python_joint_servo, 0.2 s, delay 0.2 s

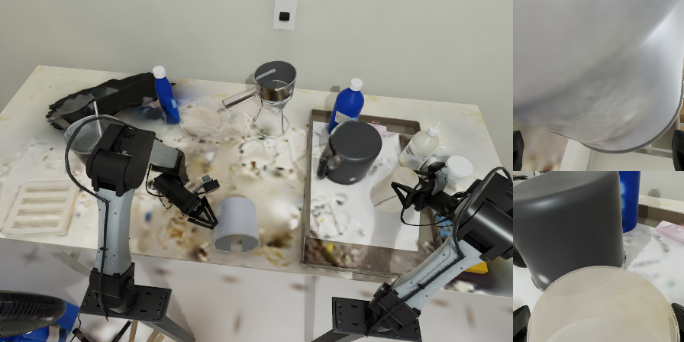R joints -39 114 51 7 -71 -49, 378 -436 113, 77 58 -26, 59 -81 -8, 88. L joints -7 130 67 -73 61 58, 215 124 73, -49 -81 -34, -30 -21 93, 97. Camera -146 -8 888, 56 2 -83, 6 -100 2
right.servo_j([-0.688, 1.990, 0.891, 0.129, -1.247, -0.862])
right.gripper.move(0.088)
left.servo_j([-0.127, 2.262, 1.171, -1.277, 1.071, 1.009])
left.gripper.move(0.097)

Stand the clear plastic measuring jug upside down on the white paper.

right.servo_j([-0.702, 2.060, 0.917, 0.207, -1.294, -0.896])
right.gripper.move(0.076)
left.gripper.move(0.098)
